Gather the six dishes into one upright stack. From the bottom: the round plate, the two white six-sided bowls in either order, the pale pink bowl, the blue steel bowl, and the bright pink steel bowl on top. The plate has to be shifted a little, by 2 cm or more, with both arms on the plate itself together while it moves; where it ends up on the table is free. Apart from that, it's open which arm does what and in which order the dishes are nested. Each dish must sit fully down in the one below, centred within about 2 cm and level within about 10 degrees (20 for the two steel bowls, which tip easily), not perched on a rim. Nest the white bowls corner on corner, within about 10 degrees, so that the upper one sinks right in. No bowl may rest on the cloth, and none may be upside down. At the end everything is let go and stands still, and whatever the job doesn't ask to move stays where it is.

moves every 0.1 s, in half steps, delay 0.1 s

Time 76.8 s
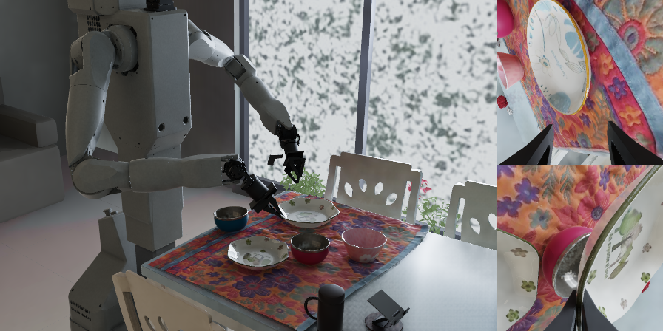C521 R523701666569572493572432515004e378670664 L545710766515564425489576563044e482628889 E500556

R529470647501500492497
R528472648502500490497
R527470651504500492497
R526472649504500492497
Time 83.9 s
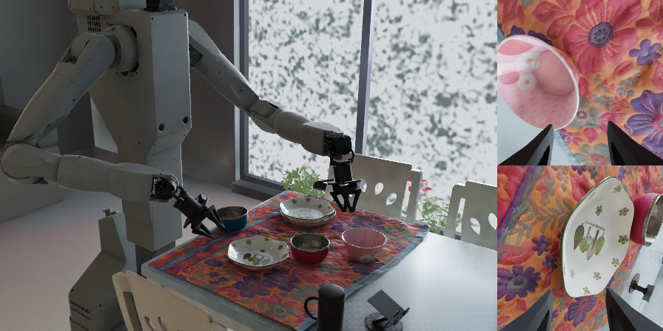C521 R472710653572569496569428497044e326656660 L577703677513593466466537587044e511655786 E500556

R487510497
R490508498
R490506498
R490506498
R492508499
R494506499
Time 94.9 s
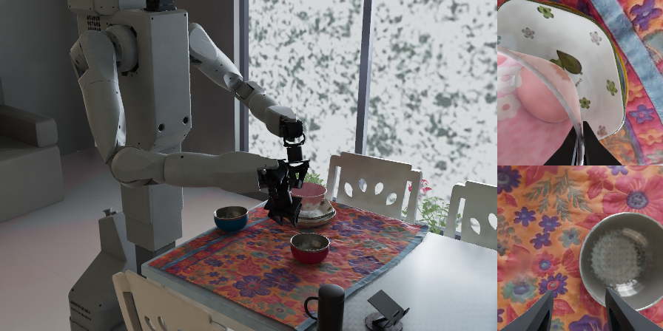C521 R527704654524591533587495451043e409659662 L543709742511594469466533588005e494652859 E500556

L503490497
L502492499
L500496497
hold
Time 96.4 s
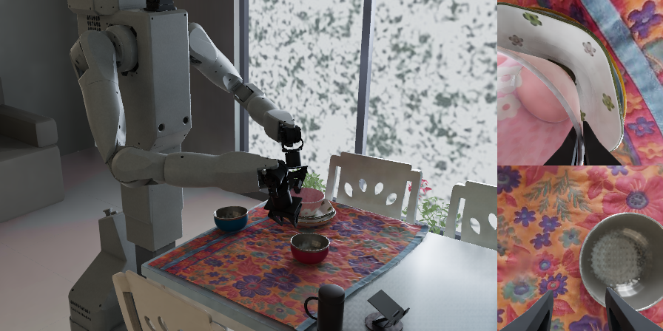C521 R527704654524591533587495451043e409659662 L542715742511595470466532588005e493654858 E500556

L497502503501500502516
L498498501500500500516
L498494504500500500523
L496492508501500502512
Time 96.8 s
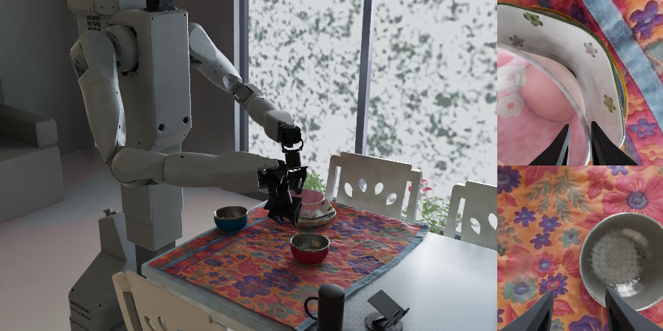C521 R527704654524591533587495451043e409659662 L542714741512594469466533588020e493654858 E500556

L491480515503500503507
L491468520
L486450527
L480442529
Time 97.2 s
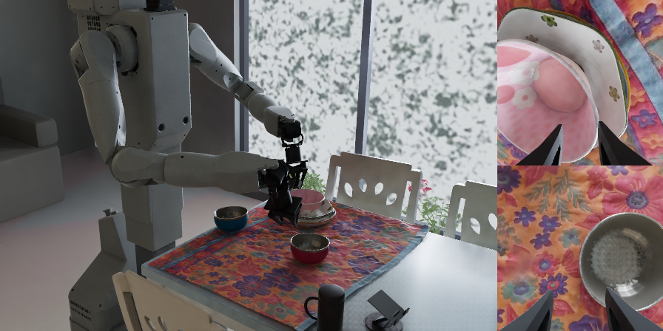C521 R527704654524591533587495451043e409659662 L541708742512594468467534588029e494653859 E500556

L434466507507502515500
L392496482509504526500
L363514459508504532508
L356512450507504533508
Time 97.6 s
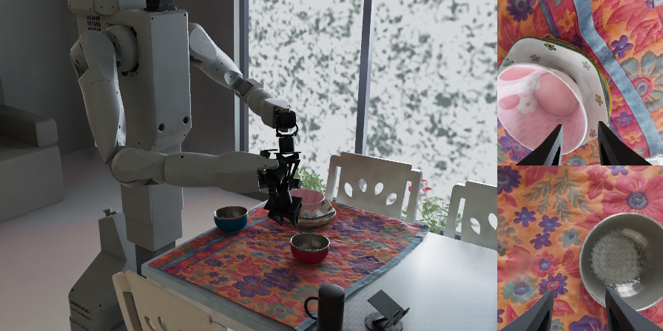C521 R527704654524591533587495451043e409659662 L530701742503596471465528589030e494652860 E500556

L363508452508504532508
L369504450507504531500
L376504452506504529505
L378504455506504529500e495526453
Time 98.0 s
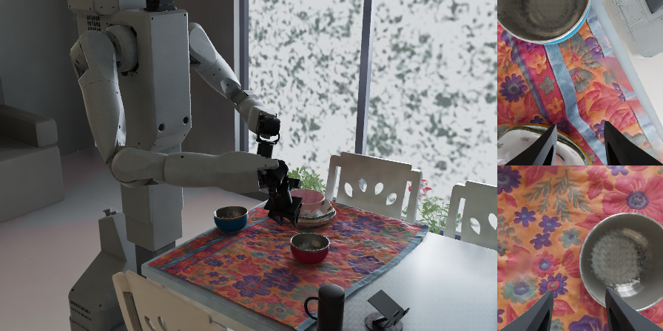C521 R527704654524591533587495451043e409659662 L503703732482595476463516591039e490661851 E500556

L398504467507504525500e507512464
L427500477507504518500
L462498485503500510500
L467502491503500510500
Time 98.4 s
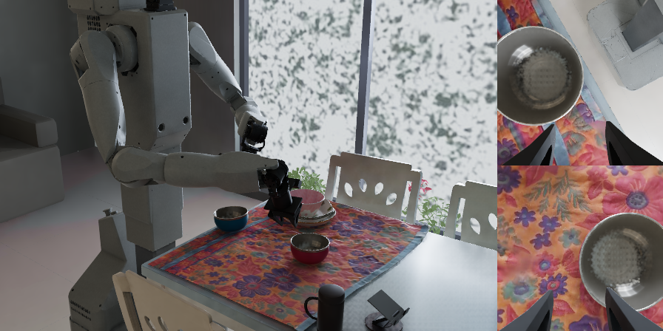C521 R527704654524591533587495451043e409659662 L485704725467592479464508593041e489665843 E500556

L479504499505500506500e515490496
L487506506505500503500e518486500
L501502507
L509500505
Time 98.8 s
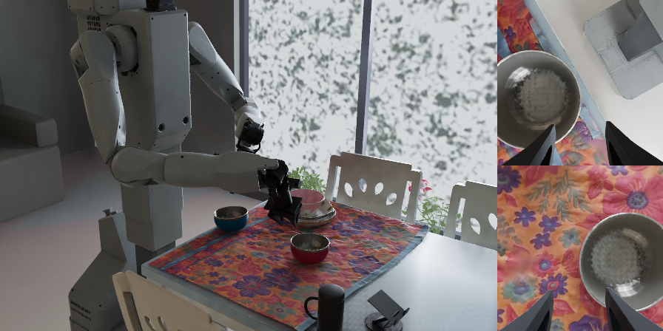C521 R527704654524591533587495451043e409659662 L480704724463591481465506593041e490665842 E500556

L499504506
L495504507
L498504507
L498502504
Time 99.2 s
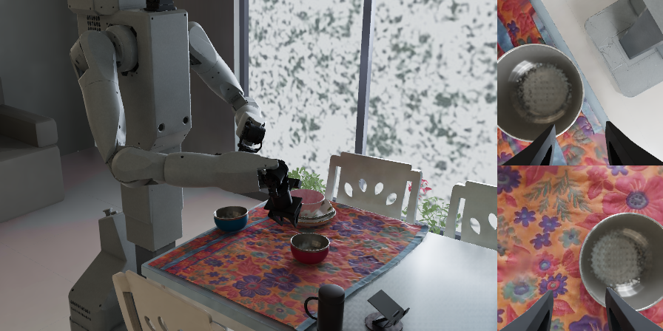C521 R527704654524591533587495451043e409659662 L481704724464591480464506593041e490665842 E500556

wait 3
L493516498496502498507
L487532497493502495507
L479554496492502494500
L466564497493502495500
L472558494e483508501
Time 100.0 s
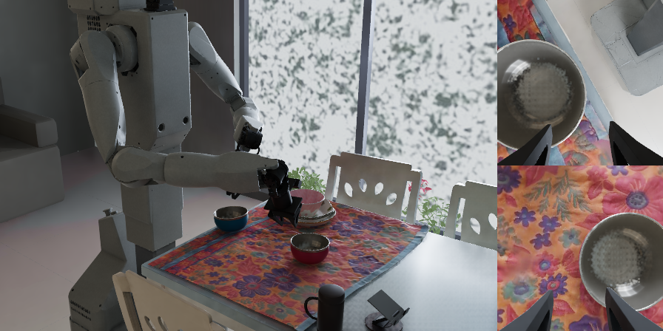C521 R527704654524591533587495451043e409659662 L480712723469592477464511593047e488666843 E500556

L474544490e488508492
L487530487500502500484
L493520485499500498484
L497508490497500500460
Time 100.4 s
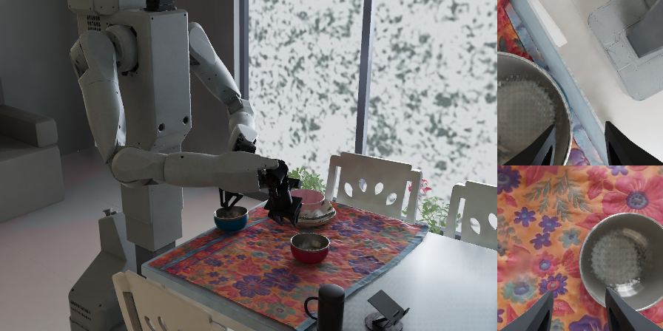C521 R527704654524591533587495451043e409659662 L475721723469592477464511593035e485668844 E500556

L495500494498502501470
L496498498500502500484
L497498497
L496478498504500505500
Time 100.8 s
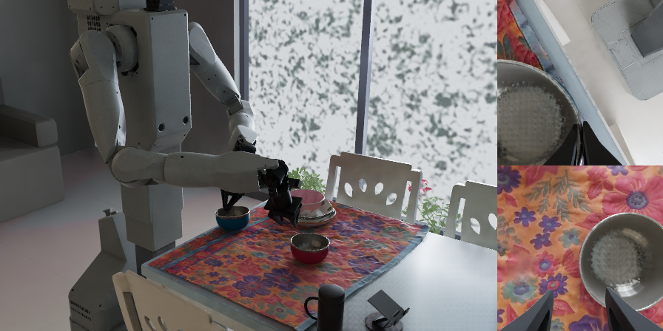C521 R527704654524591533587495451043e409659662 L476722722469592476464512593005e484668843 E500556

L494460499508500509500
L518426503506496511496
L544398500502492506496
L573382505498486501496
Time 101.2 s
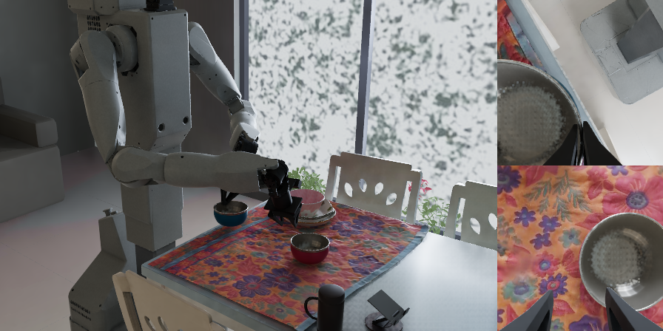C521 R527704654524591533587495451043e409659662 L475714724463591481463504593005e487667842 E500556

L589384515499484498496
L596404523499484498496e568436530
L600422527500484497496e569430534
L625446530501482494496
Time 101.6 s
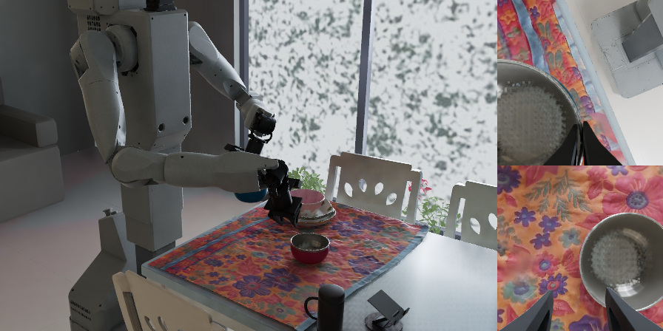C521 R527704654524591533587495451043e409659662 L492694726464590477453504588005e496659845 E500556

L635466532499482496496
L637488533502482499496
L634498535500482500496e535450523
L629506532500484500496e532454518
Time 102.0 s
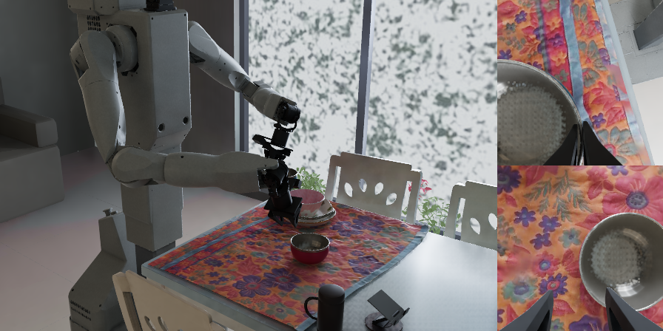C521 R527704654524591533587495451043e409659662 L517689732469591472442504581005e504650850 E500556

L630506533500484497496
L590528522502490496496
L540546508500496500496
L504544499
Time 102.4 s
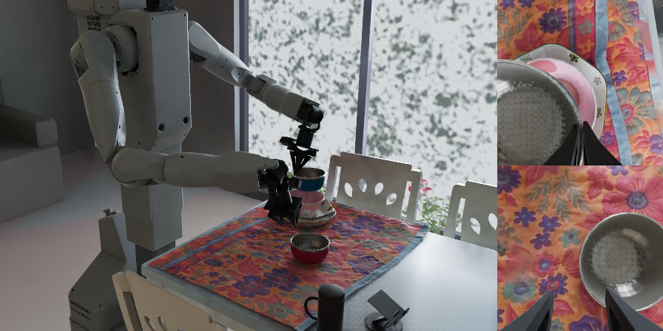C521 R527704654524591533587495451043e409659662 L540693738473592470434505575005e508645852 E500556

L493534495
L496514495
hold
L502494496
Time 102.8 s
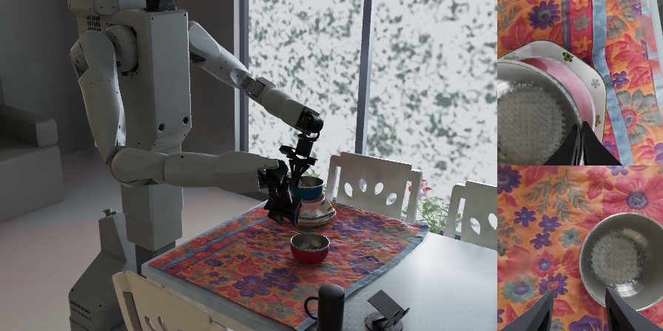C521 R527704654524591533587495451043e409659662 L538700738471591471435503576005e506647851 E500556

L502492496
L503492497
L503494497
L502496499
hold
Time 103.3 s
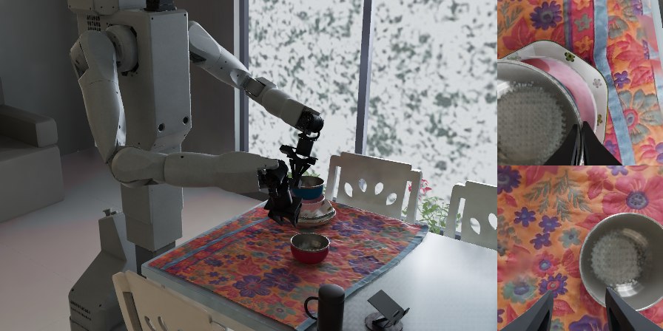C521 R527704654524591533587495451043e409659662 L538700738471591471435504576005e506647851 E500556

hold
R503514503498500501505 L497512503
R508532506497500500505 L492526506
R511550514 L489540506503500503496
R515558521498498501500 L486550509
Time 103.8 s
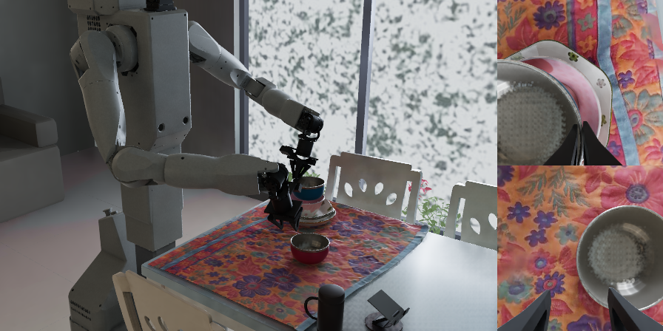C521 R528708653525592532586494450047e409660662 L539701738472591470435505576005e506648851 E500556

R514554530 L491546505
R512546531 L493538504
R511532522500498500484 L494528502
R508526516500498500484 L497522503
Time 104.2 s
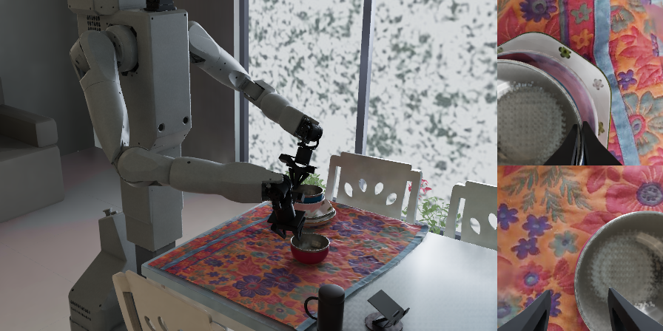C521 R530717656524592531587494451044e412661666 L538709738471591471435504576005e504650850 E500556

R504514512500498500460 L497514503
R502506509501500502471 L497508503
R501500507500500500485 L498502501500500500516
R501500507 L500500503500500500516
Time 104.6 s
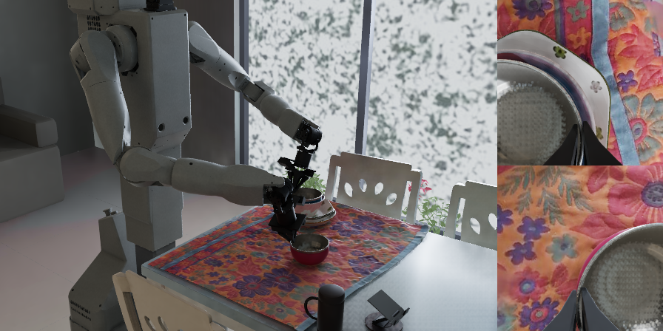C521 R531720657523592531587494451005e413661667 L537712739471591471435503576006e503651850 E500556

R501482507 L501494504500500500517
R499468506502498499500 L499490508503500500506
R499430506503496497496 L502478512
R501400502500494497496 L507468515
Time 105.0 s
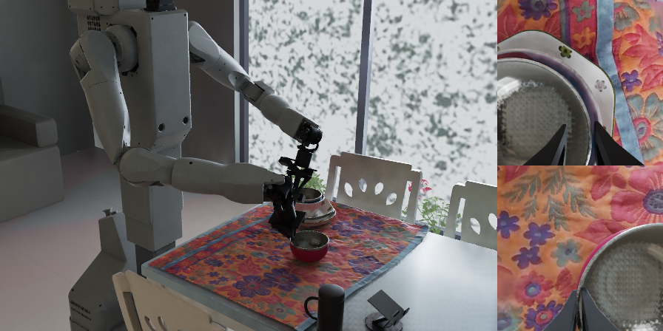C521 R530717660523592532588495452005e413661667 L538711738472591470435505576023e504650850 E500556

R505374496499492496496 L518450522
R510360497498488494496 L521438526
R510382525499486496496e507460458 L552436538501500502518
R510408554499486496496e508466468 L580442551500500500518
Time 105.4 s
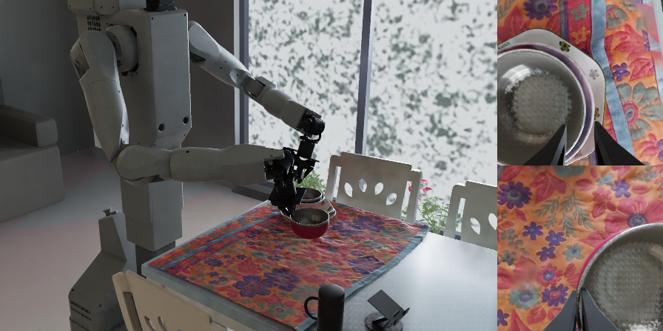C521 R530696661521591534590495458005e413657662 L541701742471591470435504576026e506646853 E500556

R505450589499486498496 L595454557502498499526
R504476613500488500496 L591462558504498499518
R506494640500486500496 L572470544503498500520
R509496653502484499496e522504524 L558474533500498500511e522464508
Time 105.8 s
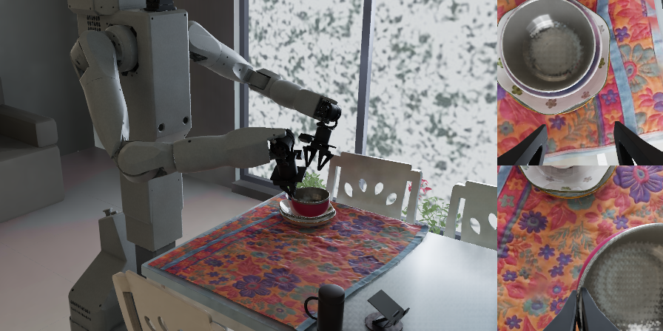C521 R531687676519592534593494464005e414655660 L558692752472591471435504576058e510639856 E500556

R509492650502482499496e526498520 L536484525501500502510e519466508
R509488635500484497496 L528486521503500500505
R518476627501488494496 L517490512
R514480638500486497496 L505496506
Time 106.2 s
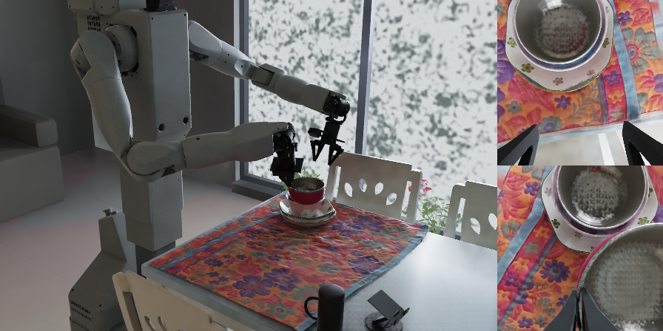C521 R531689704514592537596495474005e418657666 L565689756472591471434504575069e513634856 E500556

R509490637502486499496e542492533
R508488633502486499496e541488531 Le508482506
R510498579500490497496 Le508480506
R513512538499496496496 L501496504
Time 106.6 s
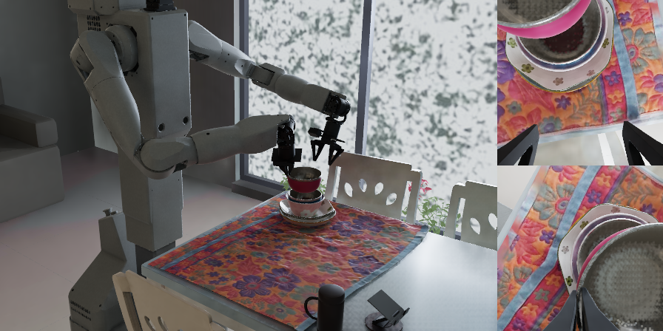C521 R532690729510592539598496483005e425657672 L564690756471591471435503576069e514634857 E500556

R507524512 L505494503
R500526500
R498516501e498496494 L497504500
R500504503e501492492
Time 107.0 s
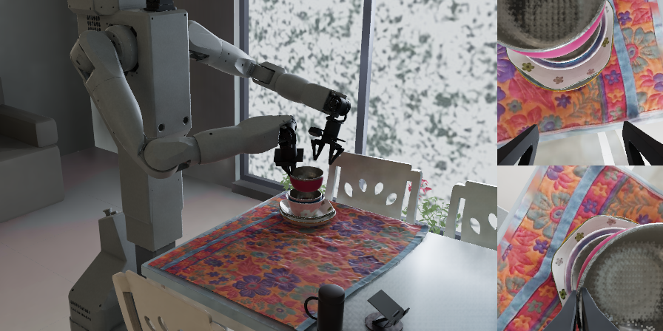C521 R534693732512592538598494483005e426658675 L565689756471591471434504575069e514632857 E500556

R500496500 Le505488503
R505488493 Le504488505
R505490493 L501494502
R503492497
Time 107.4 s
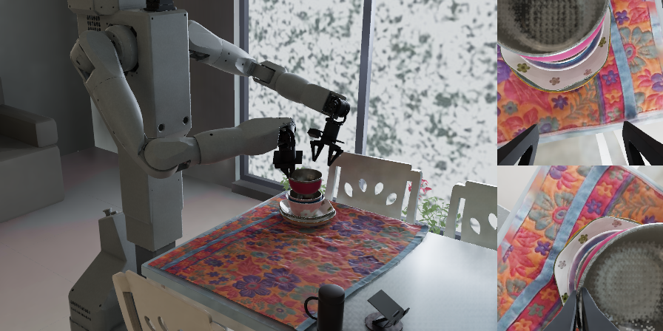C521 R533694733511592538599495484005e426657675 L565690756471591472435503576069e515631857 E500556

R502494499
R500496500
R500496500
R500496500
R501496502
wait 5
R493514501
R484532500501498502496
